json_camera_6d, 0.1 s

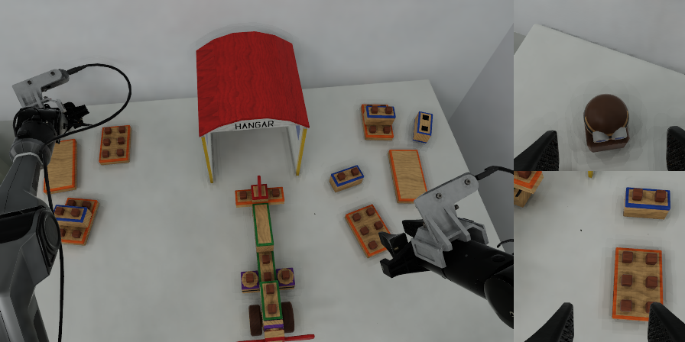R 218 98 620, -28 -11 95, 90 -38 22, 42. L -443 -107 898, -33 -13 93, 86 -44 24, 59. Camera 772, 0 -51 -86
{"right": {"position": [0.218, 0.098, 0.620], "rotation": [-0.336, -0.920, -0.204, 0.899, -0.378, 0.222], "gripper": 0.042}, "left": {"position": [-0.443, -0.107, 0.898], "rotation": [-0.379, -0.887, -0.262, 0.863, -0.441, 0.245], "gripper": 0.059}}

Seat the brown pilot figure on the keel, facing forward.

{"right": {"position": [0.218, 0.098, 0.620], "rotation": [-0.335, -0.920, -0.205, 0.899, -0.377, 0.223], "gripper": 0.043}, "left": {"position": [-0.447, -0.104, 0.911], "rotation": [-0.383, -0.890, -0.249, 0.862, -0.441, 0.250], "gripper": 0.060}}
